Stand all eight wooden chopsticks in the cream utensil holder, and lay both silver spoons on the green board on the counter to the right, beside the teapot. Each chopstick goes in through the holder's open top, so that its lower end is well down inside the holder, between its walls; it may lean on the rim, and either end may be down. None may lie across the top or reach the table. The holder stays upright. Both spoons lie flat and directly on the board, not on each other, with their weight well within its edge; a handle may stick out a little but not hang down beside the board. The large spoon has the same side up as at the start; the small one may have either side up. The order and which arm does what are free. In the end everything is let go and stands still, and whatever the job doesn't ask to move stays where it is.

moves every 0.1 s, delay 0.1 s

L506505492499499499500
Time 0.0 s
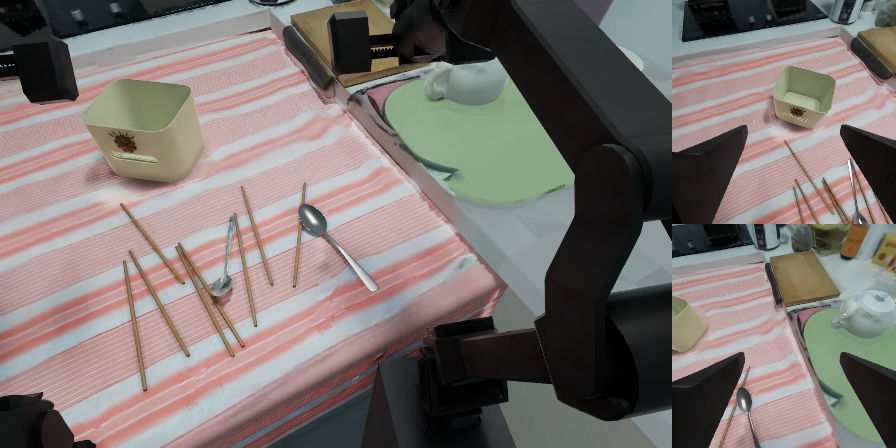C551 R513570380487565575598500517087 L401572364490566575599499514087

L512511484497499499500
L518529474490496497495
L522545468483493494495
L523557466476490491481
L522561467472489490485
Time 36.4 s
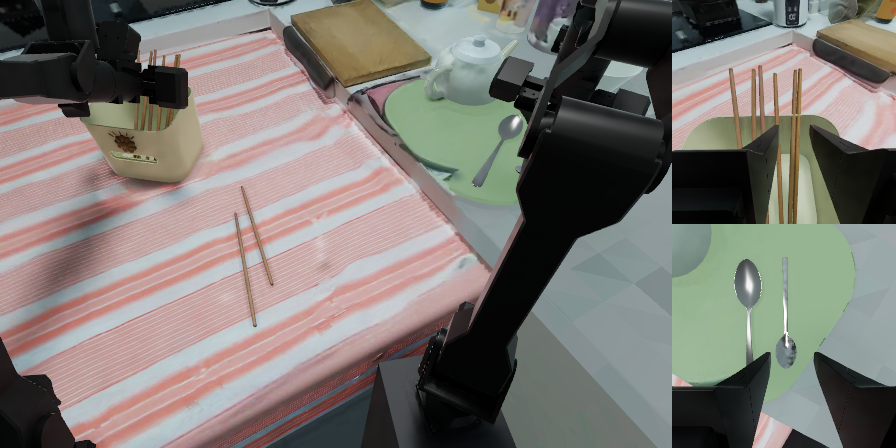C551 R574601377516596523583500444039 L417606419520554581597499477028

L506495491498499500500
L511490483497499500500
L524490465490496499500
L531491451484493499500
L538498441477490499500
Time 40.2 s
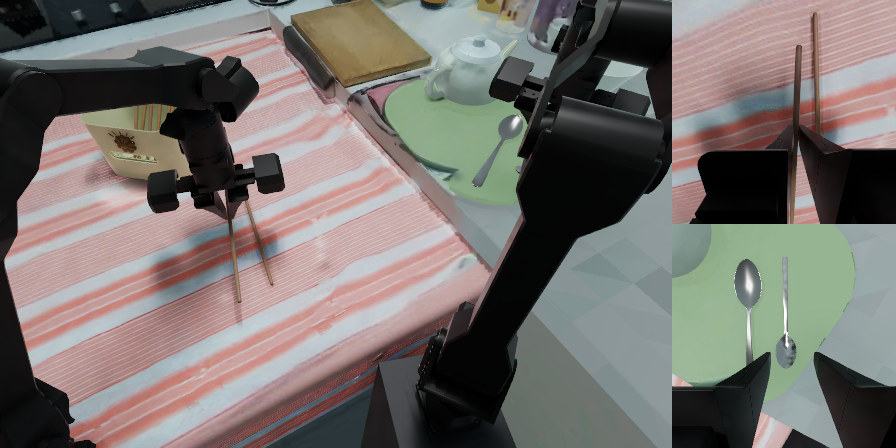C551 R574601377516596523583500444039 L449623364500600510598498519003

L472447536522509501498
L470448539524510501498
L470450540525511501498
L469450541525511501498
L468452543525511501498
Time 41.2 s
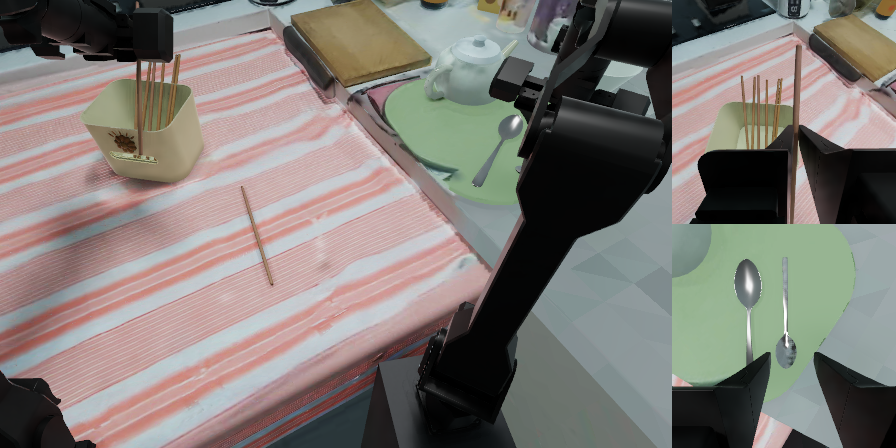C551 R574601377516596523583500444039 L419580405515566574599496484003

L470477537512505501498
L475484531508504500498
L484491522504502500498
L489495515
L495497507
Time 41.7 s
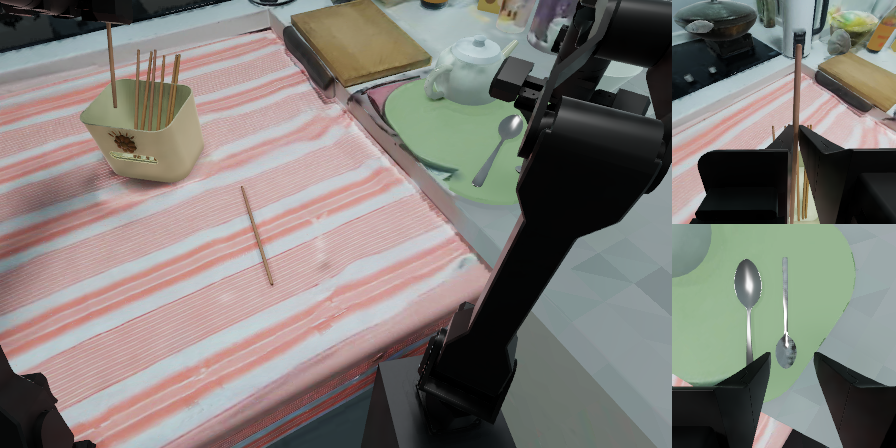C551 R574601377516596523583500444039 L407573422520554581597498477003

L498499502
hold
hold
hold
hold
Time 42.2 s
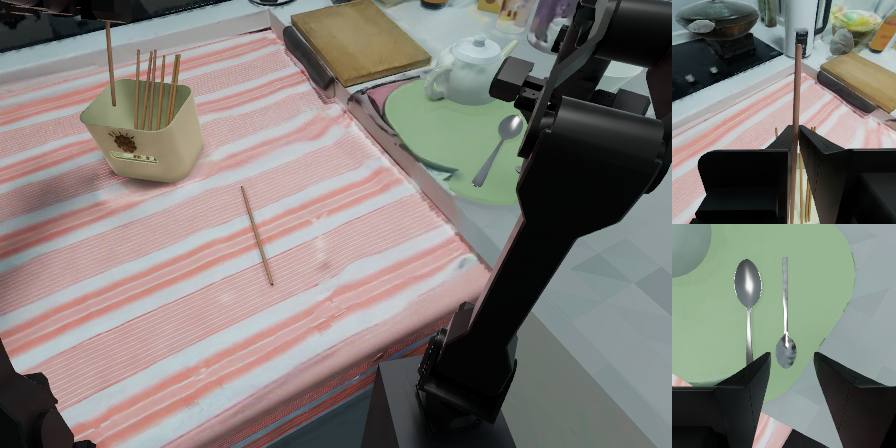C551 R574601377516596523583500444039 L406573423520555581597498477003

hold
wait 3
L500508503
L500516505
L499534504
L500547501
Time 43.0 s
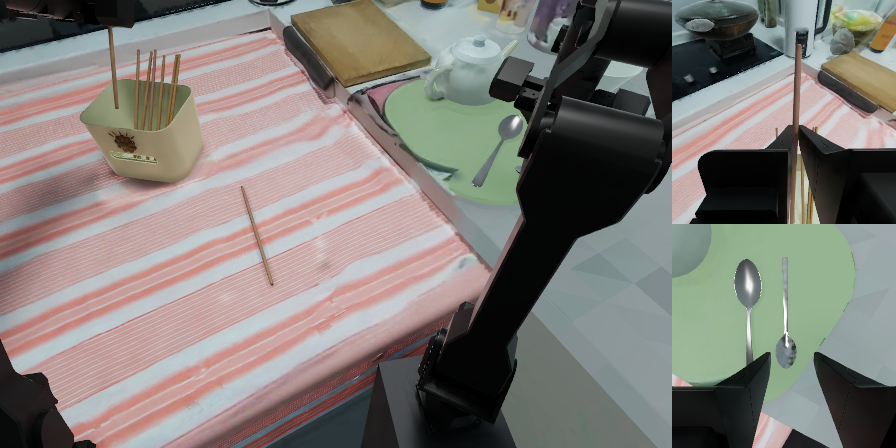C551 R574601377516596523583500444039 L406577424520554582597499477003

L500552500
L500548500
L500539500
L500533500
L500523500
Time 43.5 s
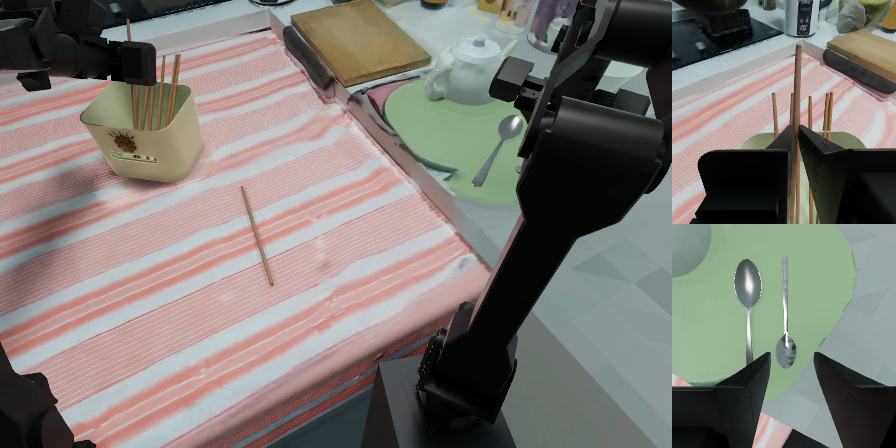C551 R574601377516596523583500444039 L406600423520554582597498477003

L500516499
L500507500500500501522
L500503500500500501522
L500500500500500500519
hold
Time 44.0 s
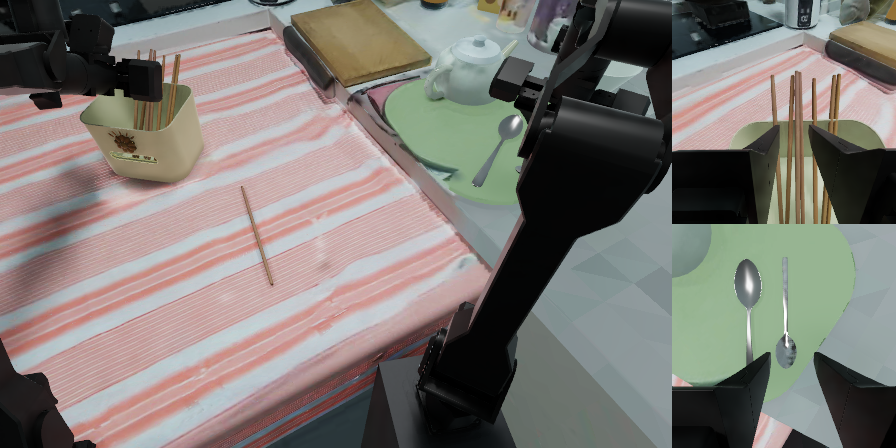C551 R574601377516596523583500444039 L406605423520554582597499477025

hold
hold
hold
L507495494498499500500
L515491487497499500500
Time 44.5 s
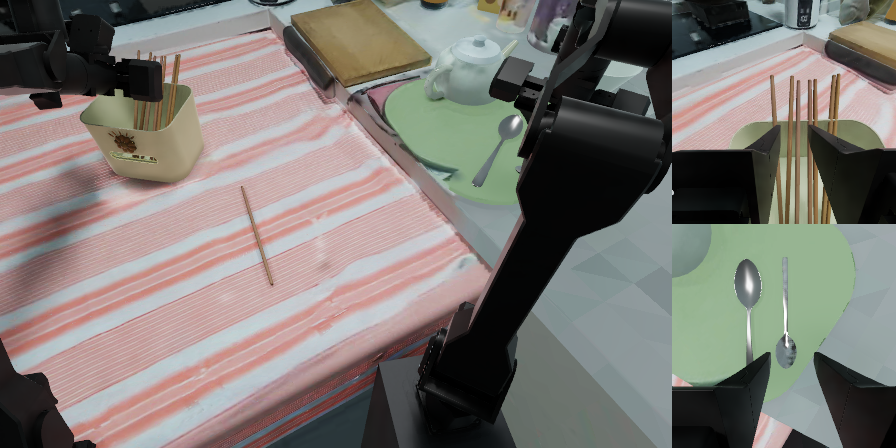C551 R574601377516596523583500444039 L407605423520555581597499477025

L531489473490496499500
L542491461484492498500
L550499453477488498500
L552506452473486498500
L550515452470485498500
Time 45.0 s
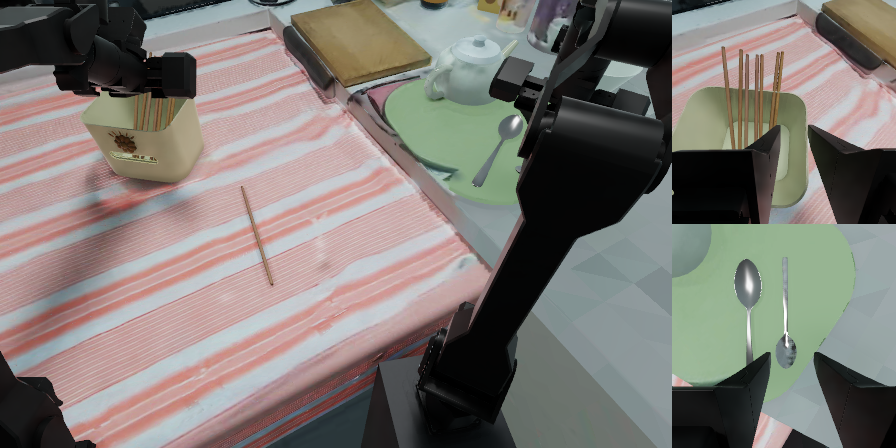C551 R574601377516596523583500444039 L427601403509577563600494493025

L549521452468485498500
L547530455468484497500
L546534457469484497500
L539542462472486498500
L534547467475488498500
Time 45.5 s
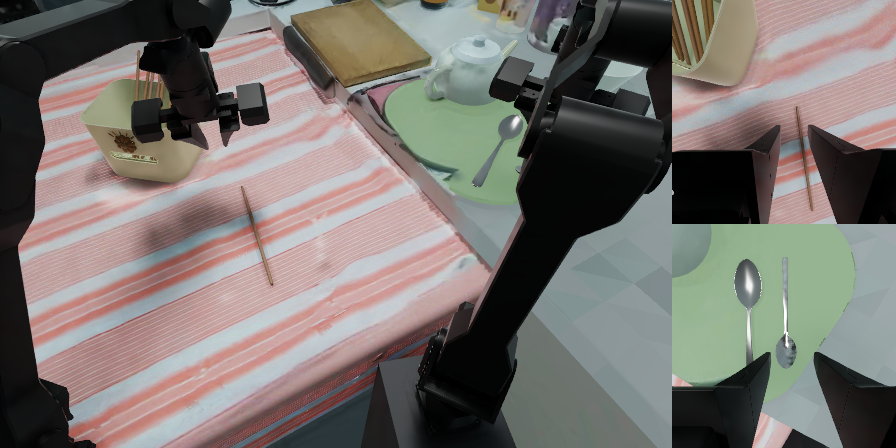C551 R574601377516596523583500444039 L450616380499599516597497522025

L523545478482491499500
L515541486488494499500
L507530493494497499500
L502522498
L500510499
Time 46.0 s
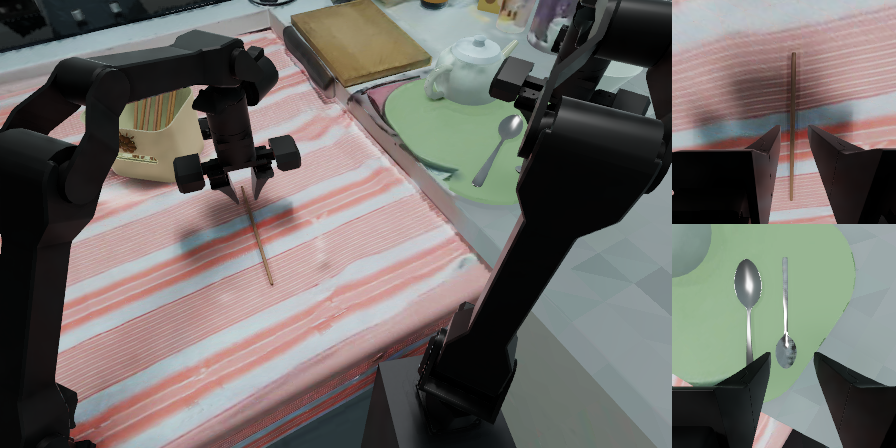C551 R574601377516596523583500444039 L456633372499600497595502531025

L500503500
hold
hold
hold
hold
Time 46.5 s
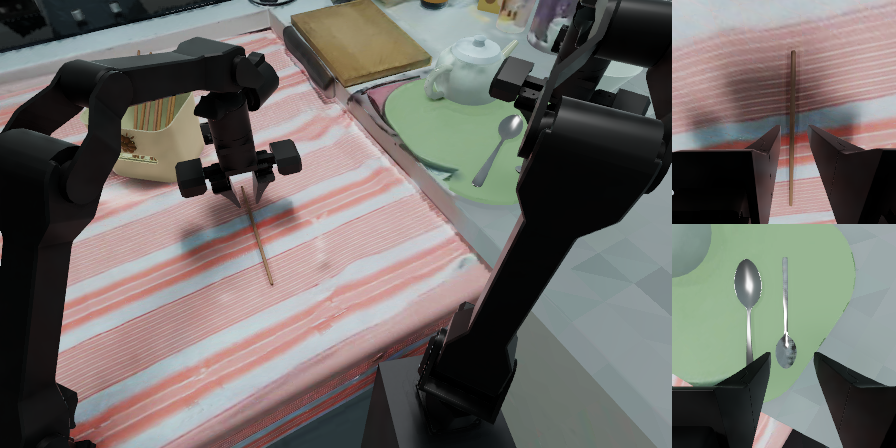C551 R574601377516596523583500444039 L456634372500600497595501531025

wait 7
L500507499
L501514498
L500517497
L500516498
L500510499
L500506499
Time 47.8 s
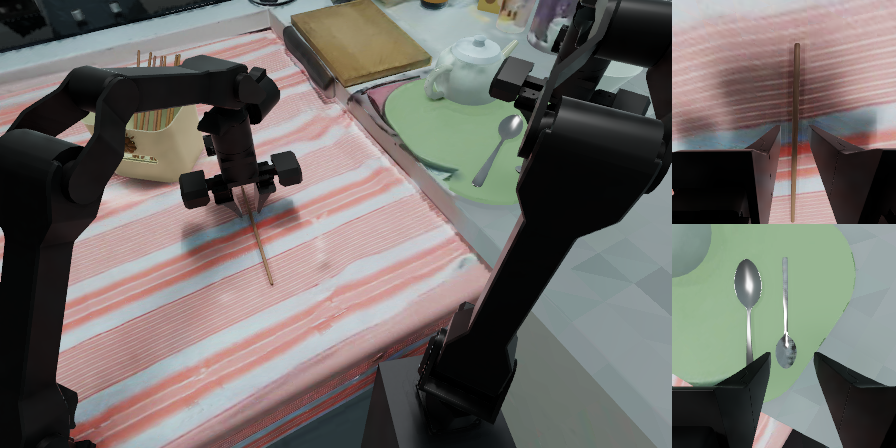C551 R574601377516596523583500444039 L456640372500600497595501531025

L500502500500500500475
L500502500500500500475
L500501499500500501490
L499501499
L498501499
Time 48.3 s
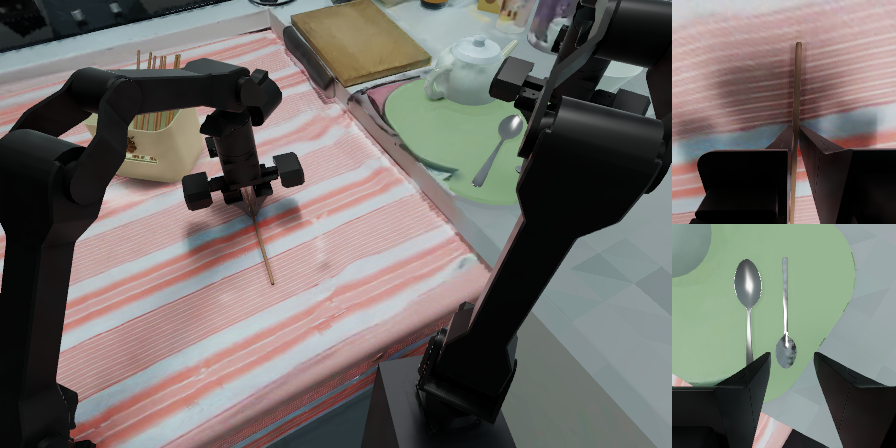C551 R574601377516596523583500444039 L457641372500600498595501531003

L499502499
L498490500
L496479502
L489460510502500499497
L484445517504500498497
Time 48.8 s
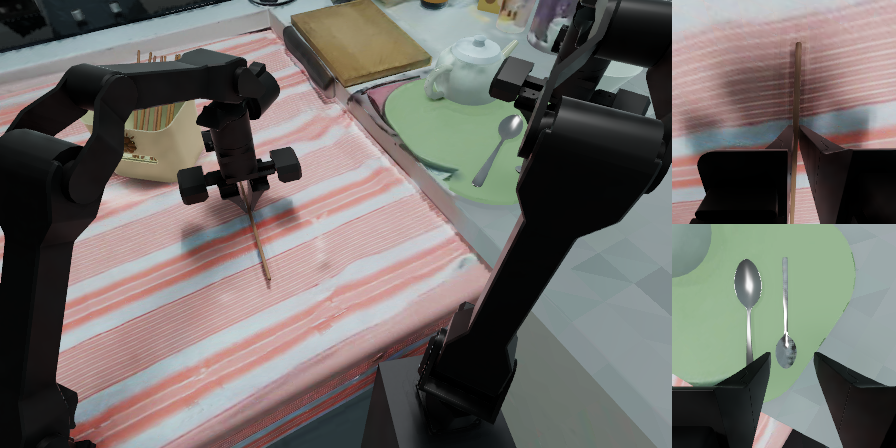C551 R574601377516596523583500444039 L455634373499600497595502531003

L476439524509502499497
L473438528513505500497
L470442531519509502497
L468442533524512504497
L467446534528514504497
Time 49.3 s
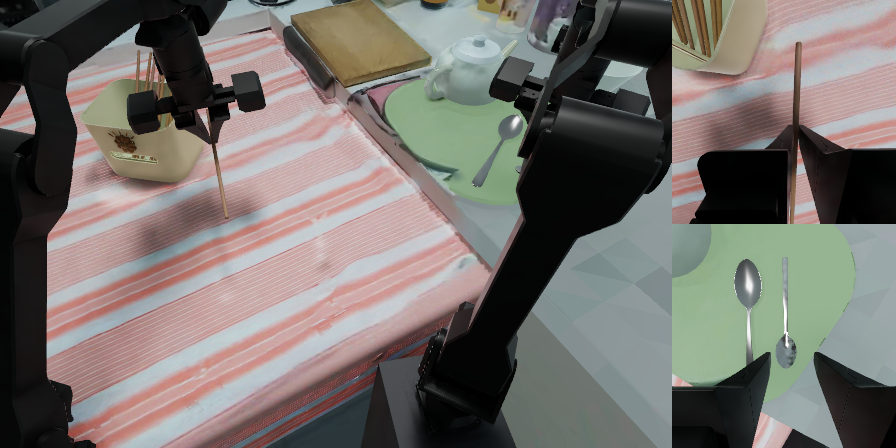C551 R574601377516596523583500444039 L442605388501598522598494520003

L467448534530515504497
L466452534531515504497
L466454535530516503497
L465457537529515503497
L462459538528514502497
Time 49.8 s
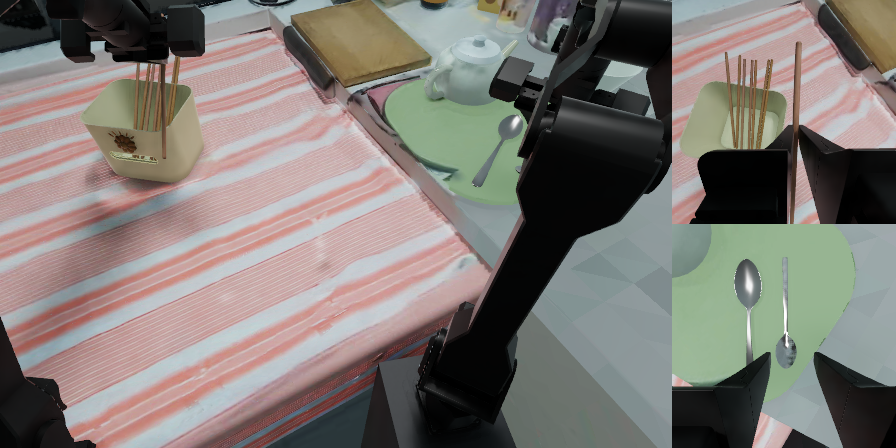C551 R574601377516596523583500444039 L425582407511574566599495490003

L466469533522511502497
L471478528516508502497
L481488520510504501497
L486493514506502500497
L494496507503501500497
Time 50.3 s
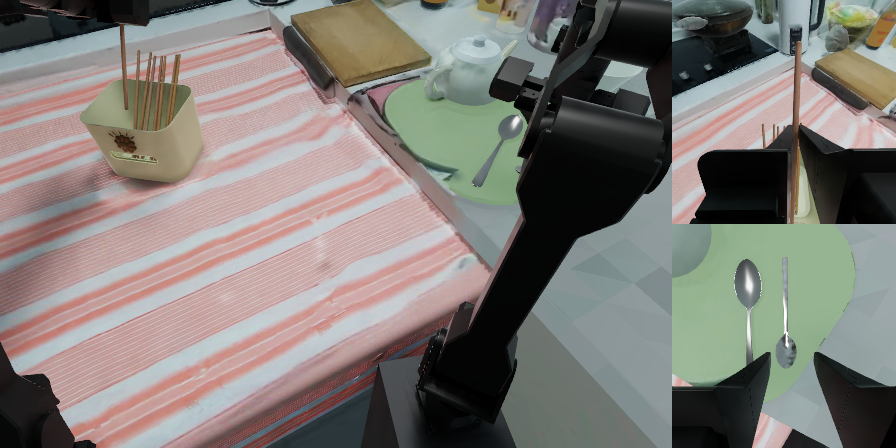C551 R574601377516596523583500444039 L412573420519556581597499478003

L498498502
L501498500
hold
hold
hold
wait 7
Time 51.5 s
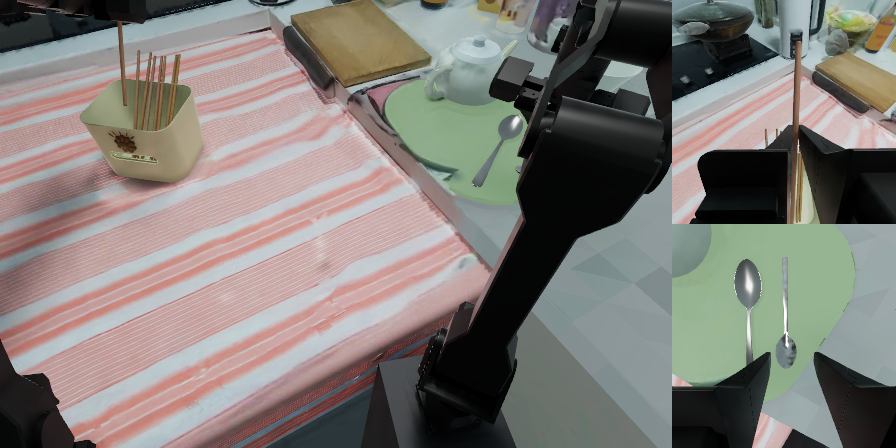C551 R574601377516596523583500444039 L411573422520555582597499477003

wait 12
L499508502
L499517504
L500535503
L500547501
L500552500
L500549500
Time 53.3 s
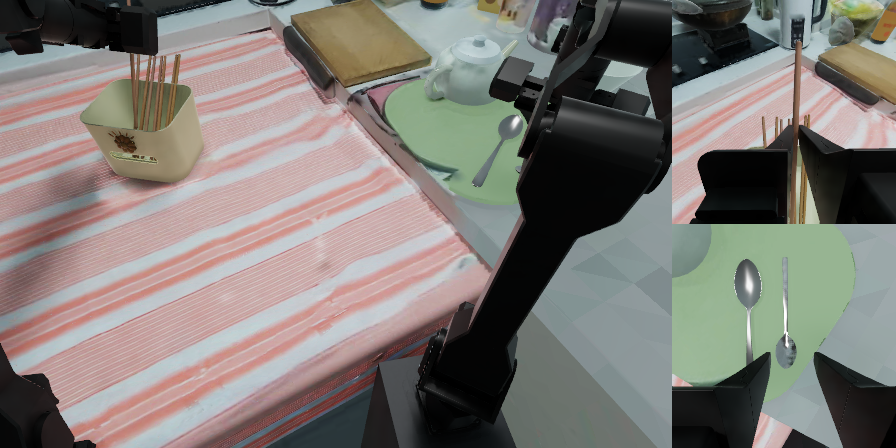C551 R574601377516596523583500444039 L411588422520555581597499477003

L500540500
L500533500
L500523500
L500515500
L500508500500501500522
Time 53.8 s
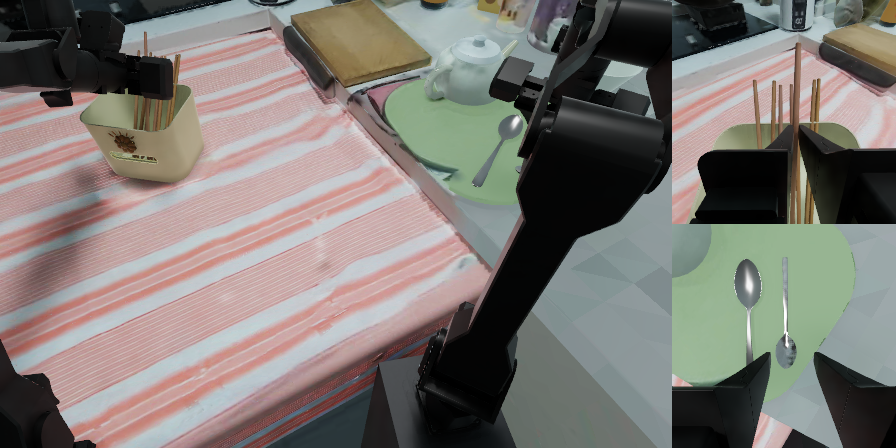C551 R574601377516596523583500444039 L411604422520554582597499477003

L500503500500501500522
L500502500499500500519
hold
hold
hold
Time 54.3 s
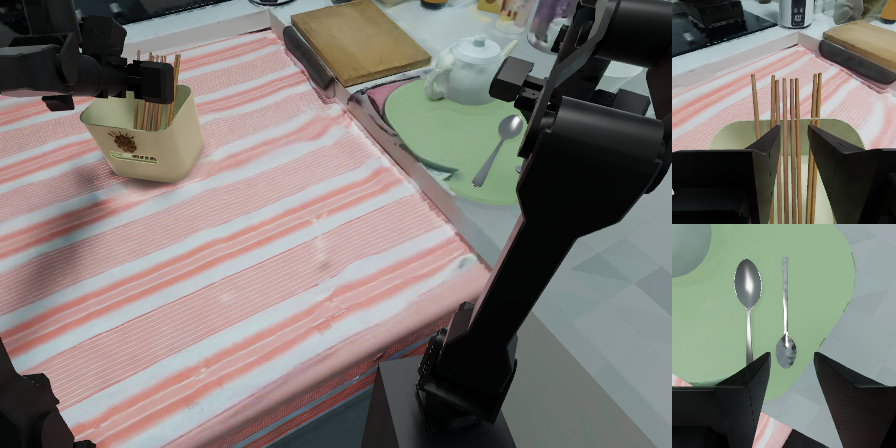C551 R574601377516596523583500444039 L411605421520555581597499476025

hold
L500491498
L500480497
L501468486500500500515
L501461475501500500515
L501467470500500500507
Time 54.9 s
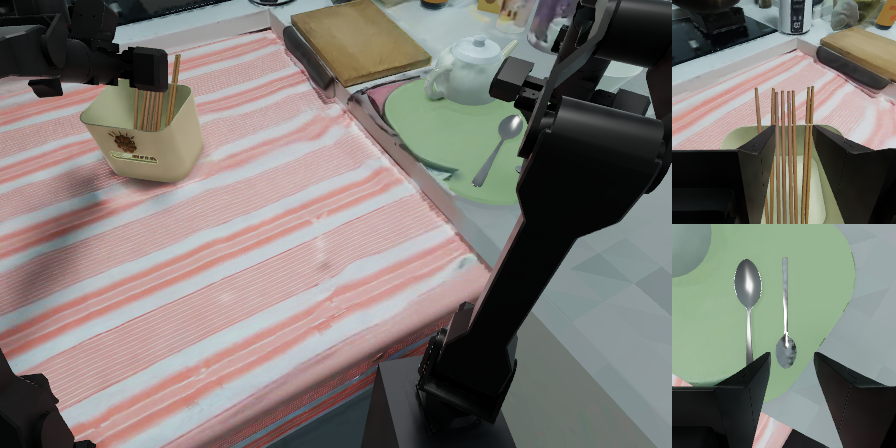C551 R574601377516596523583500444039 L412594417520554581597499477042

L501476471
L502486478
L501491484
L500496492
L500499497
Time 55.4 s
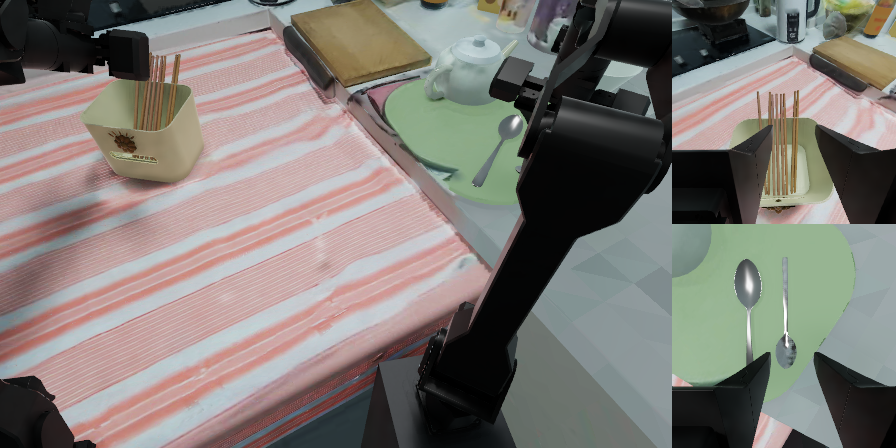C551 R574601377516596523583500444039 L412586408520554582597499477039

hold
hold
hold
hold
hold
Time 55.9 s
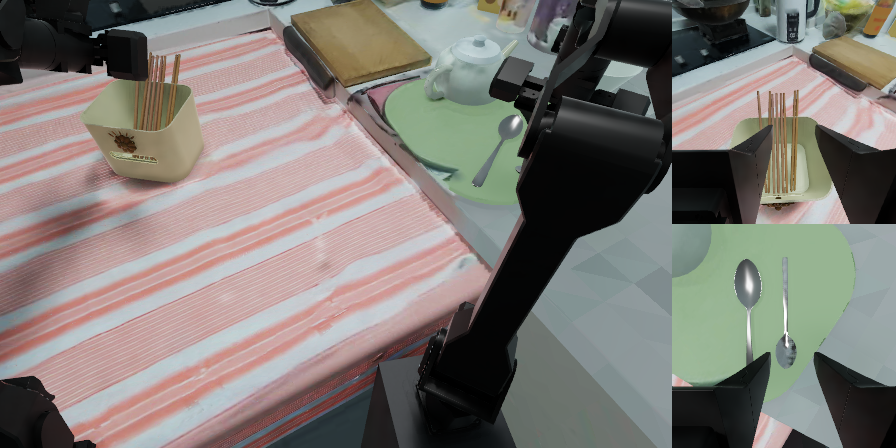C551 R574601377516596523583500444039 L412586407520554581597499477039

hold
hold
hold
hold
hold
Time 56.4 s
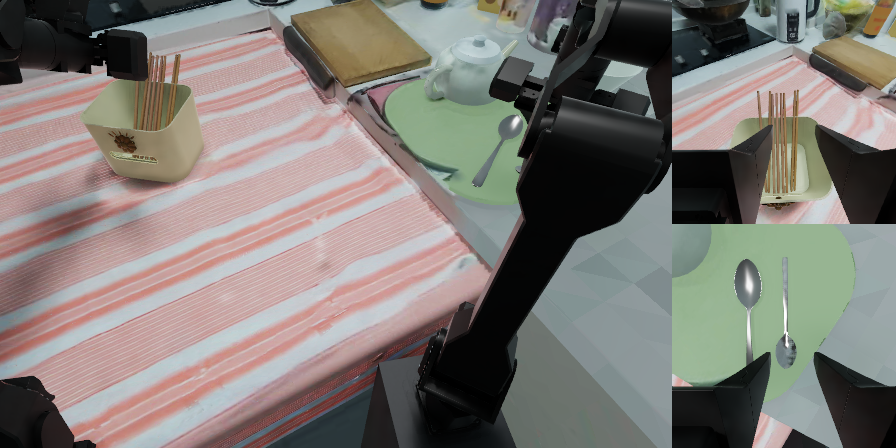C551 R574601377516596523583500444039 L412586407520554581597499477039

hold
hold
hold
hold
hold
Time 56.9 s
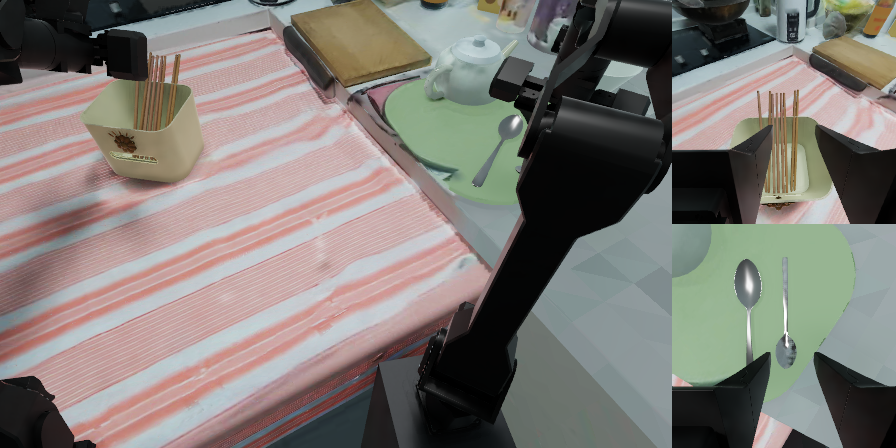C551 R574601377516596523583500444039 L412586407520554581597499477039

done
